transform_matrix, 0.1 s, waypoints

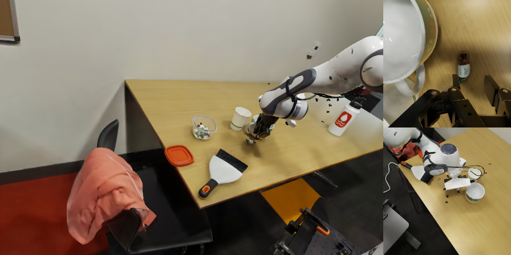R 557 -379 68, 11 -14 -98, -67 72 -18, 37. Camera 295 649 666, 43 -70 -56, -70 -66 28
matrix: -0.731 -0.673 0.115 0.557 -0.683 0.717 -0.138 -0.379 0.010 -0.179 -0.984 0.068; gripper: 0.037

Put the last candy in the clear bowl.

matrix: -0.705 -0.694 0.145 0.561 -0.709 0.690 -0.143 -0.376 -0.001 -0.204 -0.979 0.069
